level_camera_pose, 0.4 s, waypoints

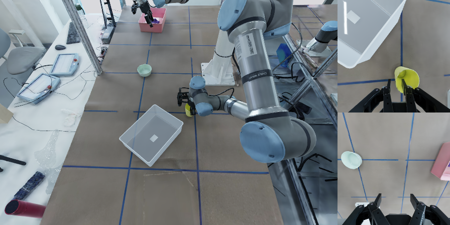R -148 755 1397, 34 94 -1, 4 -1 100, 87. L 132 933 652, 0 99 13, 4 -13 99, 36. Camera 1018, -2 82 57, 100 2 0
R463689599534594499504499600087 L533733413500599513504487599036

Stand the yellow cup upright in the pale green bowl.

R463689599534594499504500600088 L532738413501599512504488599032
